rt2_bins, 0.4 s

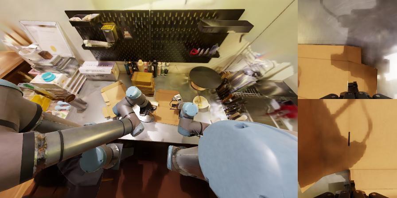R 417 -227 46, 49 -5 -87, 11 99 0, 3. L 340 3 81, 3 -37 -93, 8 93 -37, 0. Camera 76 1 748, 49 5 -87, 7 -100 -2

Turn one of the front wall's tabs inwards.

0 128 128 128 128 128 128 255 112 132 94 126 134 125 255
